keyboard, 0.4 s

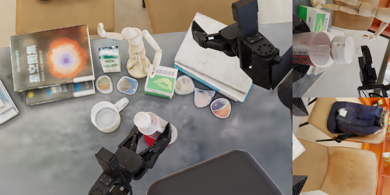R 171 881 389, -35 58 73, 90 1 43, 108. L 35 947 109, 57 21 79, 79 -40 -47, 51. Camera 1089, 0 98 18, 100 0 0

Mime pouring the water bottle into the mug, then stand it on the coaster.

L> d7 f20 s3 i4 j15 x40
